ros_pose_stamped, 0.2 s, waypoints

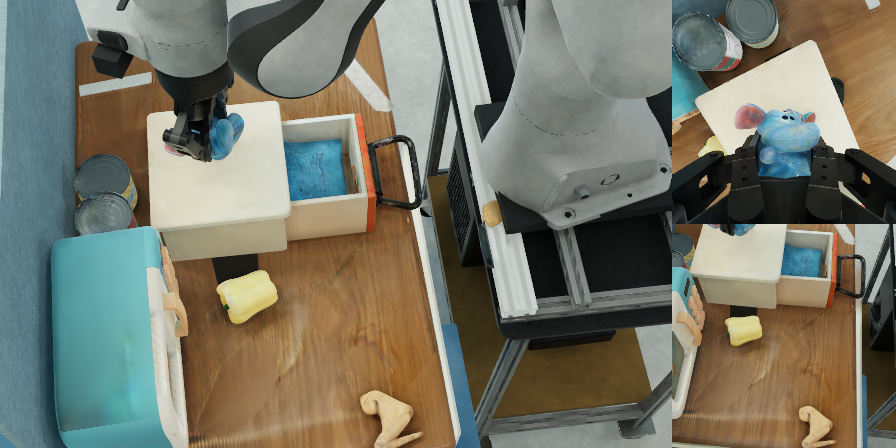R 380 -16 156, 0 0 -100, -45 -89 0, 36. Camera 336 564 1039, -7 -45 -89, -99 16 0
pose: {position: {x: 0.3796, y: -0.0158, z: 0.1559}, orientation: {x: -0.972, y: 0.234, z: 0.001, w: 0.000}}
gripper: {position: 0.0358}

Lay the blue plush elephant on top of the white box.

pose: {position: {x: 0.3819, y: -0.0190, z: 0.1558}, orientation: {x: -0.974, y: 0.226, z: 0.000, w: 0.000}}
gripper: {position: 0.0000}
